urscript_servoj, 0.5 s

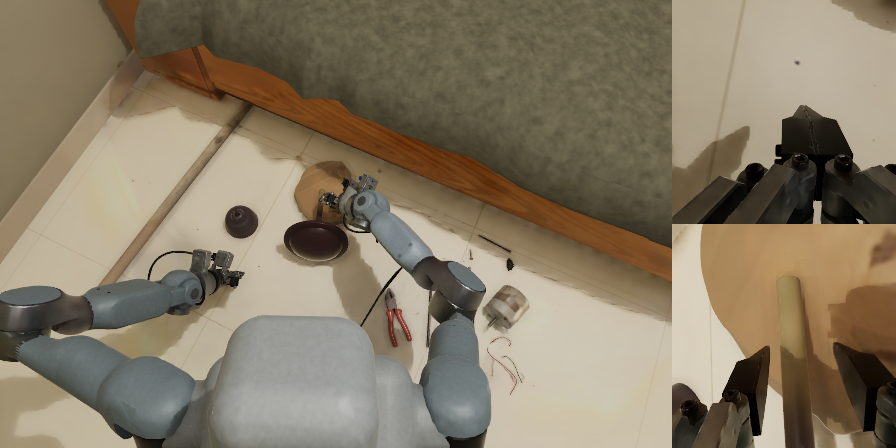R joints -20 77 -37 44 111 -24 19, 611 3 61, 37 44 -82, -25 -80 -55, 41. L joints 9 -27 83 -94 -97 4 -10, 369 244 81, 35 -32 -88, -23 -94 25, 0. Camera 33 -37 1484, 33 0 -94, 2 -100 0
servoj([-0.3460, 1.3417, -0.6515, 0.7681, 1.9441, -0.4189, 0.3351]) # right
rq_move(152) # right
servoj([0.1589, -0.4756, 1.4569, -1.6482, -1.6985, 0.0729, -0.1770]) # left
rq_move(255) # left

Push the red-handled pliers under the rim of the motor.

servoj([-0.4571, 0.9086, -0.6677, 1.4244, 1.9548, -0.3196, 0.5243]) # right
rq_move(149) # right
